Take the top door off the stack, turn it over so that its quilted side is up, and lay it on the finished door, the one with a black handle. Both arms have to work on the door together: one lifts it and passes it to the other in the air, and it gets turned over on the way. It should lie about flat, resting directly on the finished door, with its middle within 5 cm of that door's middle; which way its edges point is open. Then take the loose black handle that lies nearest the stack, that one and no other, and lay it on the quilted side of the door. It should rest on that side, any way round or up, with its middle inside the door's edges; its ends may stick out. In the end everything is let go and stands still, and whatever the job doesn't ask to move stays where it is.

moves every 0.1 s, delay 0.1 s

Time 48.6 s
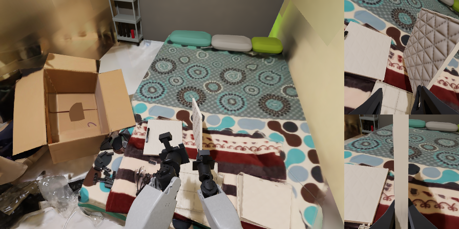C548 R538693362494522597600503505012e565653206 L508661344519553583591458506046e454653201 E500549

R480495507491496526490e499502507 L469527468491498501500
R482495509492496525490 L467526470491498501500
R484496509492497526490 L469526469491499501500
R481499509491497527490e494501513 L469526469491499501500
R473500509491495527490e498501515 L468528470491498502500e492493471
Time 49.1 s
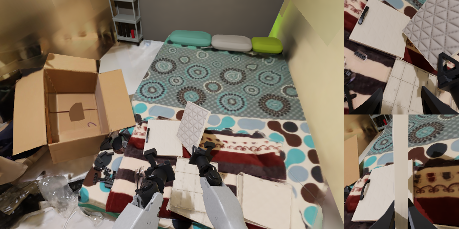C548 R530691365477532592587550504012e561653210 L493673329516565574591461514046e448650187 E500549

R476503510491495526490 L469529470491498502500e493493473
R481508510491496526490 L474533472490498501500
R479512510491497526490e496500520 L478535474490498501500
R471515509491496527490e499500522 L481540479490497501500
R472517509492494526490 L483545482490497502500
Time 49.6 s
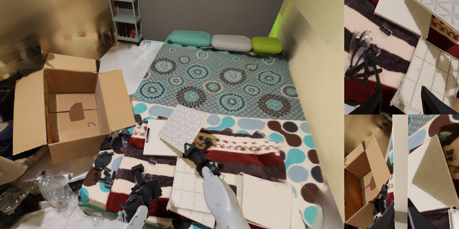C548 R520694369458532585559581498012e558653218 L482687318513575565591465523046e446647178 E500549

R477521511491495526490 L492548487490497501500
R477524512491497527490 L497548491490497501500
R471524512491496527490e498495536 L502548497491497501500
R468524511491495527490e502494541 L506546502492496501500
R475527511492495524490 L507543504493496501500
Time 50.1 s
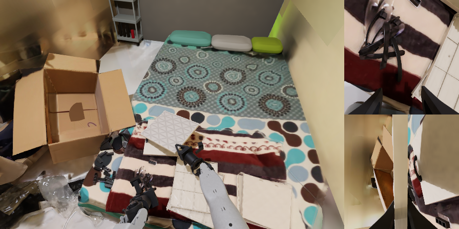C548 R507705374440522577517598486012e554650232 L478711311507586551591473533046e448648179 E500549

R486529513493498521490 L508541503493497500500
R490525509496499513490 L505530503495498500500
R491520504498498507490 L502519504497498501500
R493515502499499504490e505492525 L501508503
R495517500e505492523 L502502503
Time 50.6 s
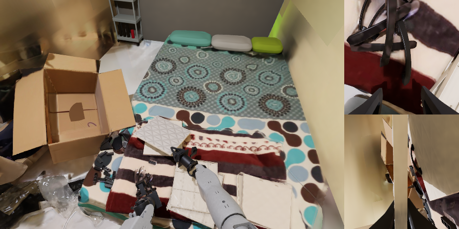C548 R501719377433513573494597477012e554645252 L480727312504591542590478538046e454651185 E500549

R501513501 L501501502
R503509502 L501501502
R502505501 L500500502
R500503499 L501500502
R499503497
